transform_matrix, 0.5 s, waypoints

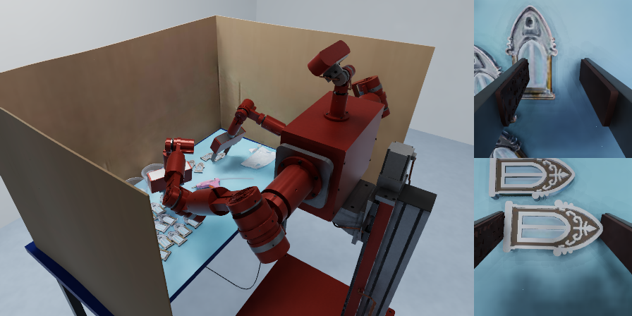R 603 -226 23, 47 -5 -88, -13 -99 -1, 79. L 571 130 21, 22 -9 -97, -41 -91 0, 44. Camera -256 804 924, 49 -67 -56, -81 -59 0
right matrix: 0.875 -0.132 0.465 0.603 -0.121 -0.991 -0.053 -0.226 0.468 -0.010 -0.884 0.023; gripper: 0.079
left matrix: 0.887 -0.409 0.216 0.571 -0.398 -0.913 -0.094 0.130 0.235 -0.003 -0.972 0.021; gripper: 0.044

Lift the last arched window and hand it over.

right matrix: 0.876 -0.129 0.464 0.602 -0.116 -0.992 -0.057 -0.225 0.468 -0.004 -0.884 0.020; gripper: 0.094
left matrix: 0.889 -0.406 0.211 0.567 -0.394 -0.914 -0.099 0.119 0.233 0.005 -0.972 0.019; gripper: 0.042
